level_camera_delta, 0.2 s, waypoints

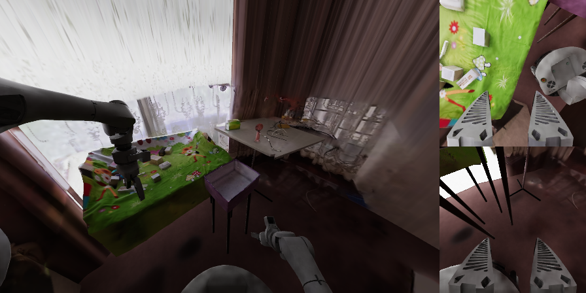R 252 855 390, 0 87 50, 100 1 0, 119. L -425 493 413, -9 99 -13, 84 0 -54, 119. Base. Camera 598, -1 50 87, 100 1 0

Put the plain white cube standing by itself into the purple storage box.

R500500500500500500500 L500500500 B508505493
